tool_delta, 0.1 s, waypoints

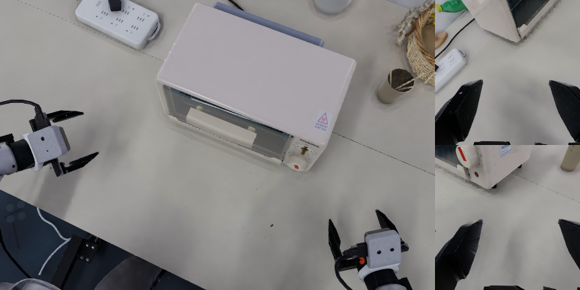R 245 753 116, -15 38 91, 98 -6 19, 82. L -239 716 264, 71 50 50, 33 39 -86, 72. Camera 822, 0 95 32, 100 0 0

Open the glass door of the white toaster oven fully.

L531510516503505516493
